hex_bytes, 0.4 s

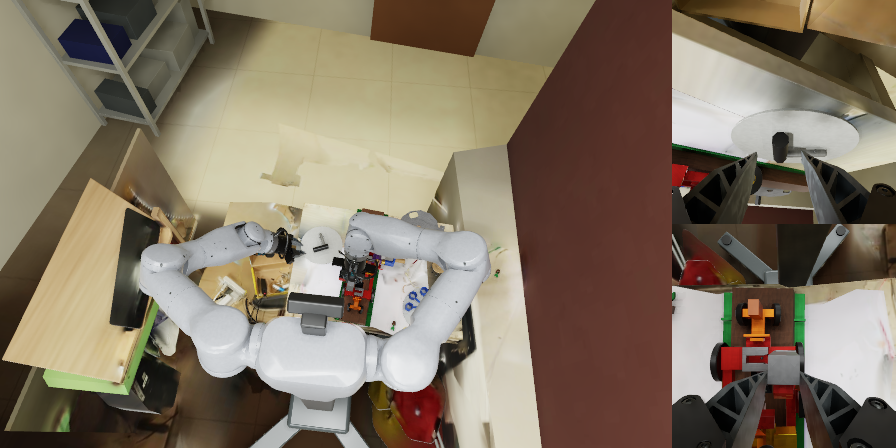R 76 1229 451, -8 97 -25, -98 -2 22, 22. L -92 1303 605, 67 72 18, -33 7 94, 35. Camera 1355, 2 88 48, 100 -2 0

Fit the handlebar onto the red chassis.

7D180B8648088007FAFFF800800800800800800988
